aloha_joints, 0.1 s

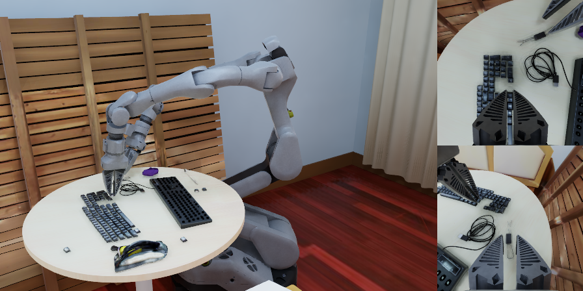R joints 6 -6 -86 -59 79 -47 -4, 523 174 54, 40 46 -79, 77 -64 2, 36. L joints -30 34 135 -46 -55 27 -56, 517 390 53, 15 -4 -99, -85 -52 -11, 14. Base. Camera 102 1923 809, -1 -94 -34, -100 1 0
[-0.521, 0.600, 2.363, -0.799, -0.955, 0.473, -0.983, 0.11, 0.104, -0.112, -1.508, -1.028, 1.375, -0.823, -0.064, 0.30, 0.000, 0.000, 0.000]

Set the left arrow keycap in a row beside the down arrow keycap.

[-0.610, 0.687, 2.394, -1.030, -0.959, 0.550, -0.896, 0.07, 0.104, -0.036, -1.541, -0.878, 1.320, -0.790, 0.048, 0.25, 0.000, 0.000, 0.000]
